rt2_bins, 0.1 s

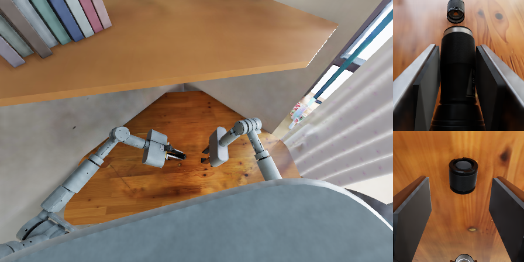R 366 -163 55, 9 33 -94, -96 28 1, 47. L 396 -36 71, -21 -74 -64, -96 27 0, 26. Base. Head -15 60. Camera 73 -16 856, 49 -15 -86, -25 -97 3

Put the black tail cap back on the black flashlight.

0 128 129 120 128 128 128 121 128 128 128 128 128 128 255 128 128 128 128 128
